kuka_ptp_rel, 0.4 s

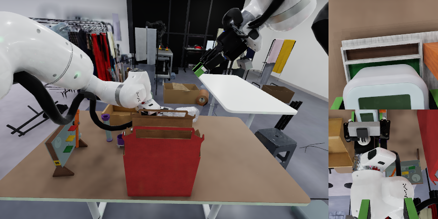R joints -9 -7 21 -99 43 101 101, 514 -119 405, 2 64 -77, -100 3 0, 40. L joints -16 24 -14 -104 -1 131 64, 574 69 37, 1 -13 -99, -100 0 -1, 88. Camera -19 17 532, 87 -3 -49, -1 -100 6

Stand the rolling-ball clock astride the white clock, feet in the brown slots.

R: GRIP(39.9)
L: PTP_REL {A1 0.12, A2 -2.79, A3 0.00, A4 3.80, A5 -0.59, A6 -6.53, A7 0.05}
L: GRIP(87.2)
